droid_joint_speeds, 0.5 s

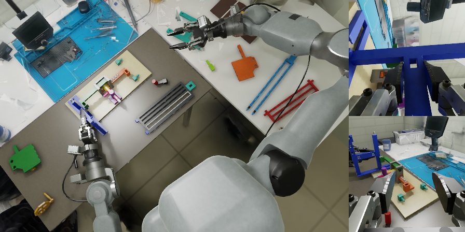R joints -115 -23 52 84 101 27 -59, 530 -235 213, 39 90 -17, 92 -40 0, 49. L joints 81 -64 -22 -121 -112 -3 -5, 508 161 107, 95 -31 0, 1 0 100, 24. Camera 98 34 1074, 22 -14 -96, -55 -84 0

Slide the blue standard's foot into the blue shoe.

[0.25, 0.10, -0.13, 0.51, -0.18, -0.12, 0.48, 0.50, 0.00, 0.49, -0.25, -0.14, -0.38, 0.53, -0.21, 1.00]
